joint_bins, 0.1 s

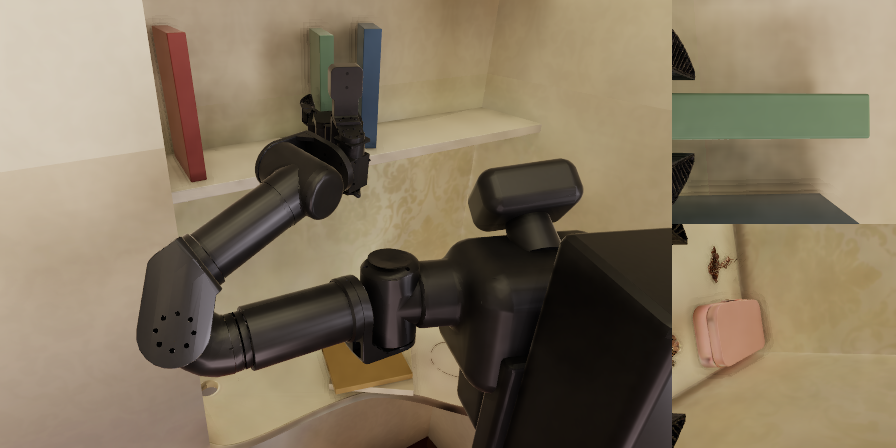R joints 73 -7 -6 -149 -8 -3 5, 262 -225 192, 95 13 -28, 13 -99 -2, 105. L joints 91 72 153 -154 137 16 58, 358 275 712, 99 4 15, 4 -100 0, 50. Camera -509 377 914, 87 -12 -48, -14 -99 0

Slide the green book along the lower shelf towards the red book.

128 128 128 128 128 128 128 255 128 128 128 128 128 128 128 110
